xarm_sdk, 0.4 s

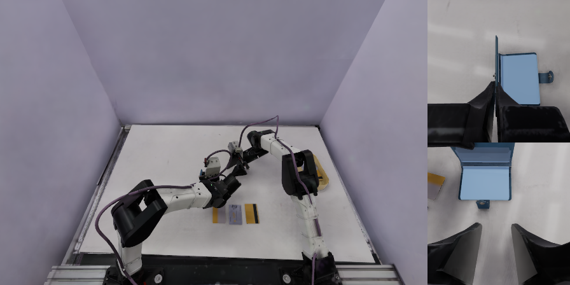R 415 -47 54, -25 87 -43, 96 27 -2, 42. L 337 67 72, 82 31 -49, 26 -95 -18, 3. Camera -121 20 857, 66 1 -75, 0 -100 -1
right.set_servo_cartesian([415.2, -47.4, 53.7, -177.7, -64.4, 103.7])
right.set_gripper_position(390)
left.set_servo_cartesian([337.1, 67.5, 72.2, -160.1, -58.7, -2.2])
left.set_gripper_position(28)

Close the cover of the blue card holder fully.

right.set_servo_cartesian([415.2, -47.5, 53.9, -177.7, -64.5, 103.7])
right.set_gripper_position(385)
left.set_servo_cartesian([336.1, 83.9, 67.6, -134.5, -49.7, -36.1])
left.set_gripper_position(0)
